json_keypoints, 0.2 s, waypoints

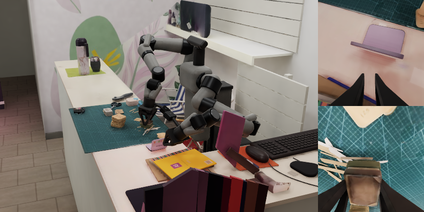R 312 105 59, 11 -9 -99, 68 73 1, 36. L 306 365 62, 38 -62 -68, -90 -42 -12, 14. Camera 819 1704 757, -32 -88 -34, -94 34 0
{"right": {"points": [299.1, 116.4, 178.2, 293.2, 84.9, 59.2, 331.5, 126.0, 59.7]}, "left": {"points": [260.1, 439.8, 143.5, 290.2, 357.6, 59.6, 321.0, 371.9, 63.6]}}

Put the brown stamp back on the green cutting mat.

{"right": {"points": [298.0, 137.9, 174.3, 293.8, 108.9, 55.3, 327.2, 145.2, 55.5]}, "left": {"points": [260.0, 439.9, 143.4, 295.8, 360.4, 60.3, 315.2, 369.4, 62.8]}}
